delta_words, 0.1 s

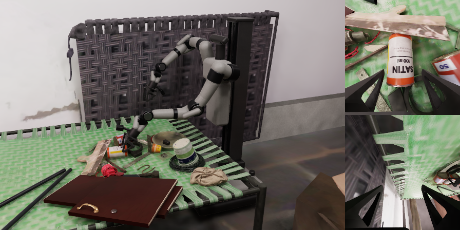R -189 654 2138, -45 88 -16, 31 -1 -95, 89. L -286 804 1652, -59 80 -12, -18 1 98, 87. Camera 848, 0 34 94, 100 0 0

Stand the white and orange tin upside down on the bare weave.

R tipaway 0 close 1 L left 10 down 10 near 3 tipaway 0 open 1
